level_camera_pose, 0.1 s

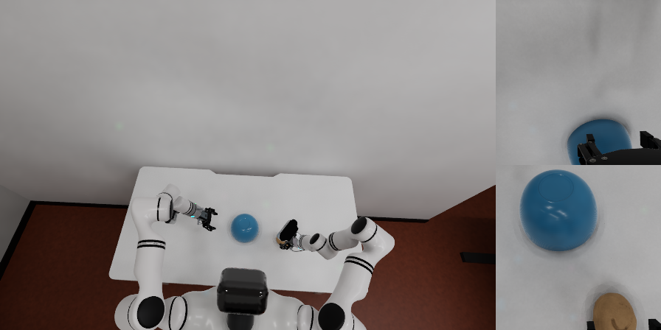R 184 1239 303, -23 93 28, 66 -6 74, 61. L -155 1190 378, 43 90 2, 7 -6 100, 62. Camera 1320, 0 87 49, 100 0 0
R546810326477593528566494574061 L461797344543590502507494600062

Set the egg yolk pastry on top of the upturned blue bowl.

R549809324475594524570500571062 L462795344542591497508500600062
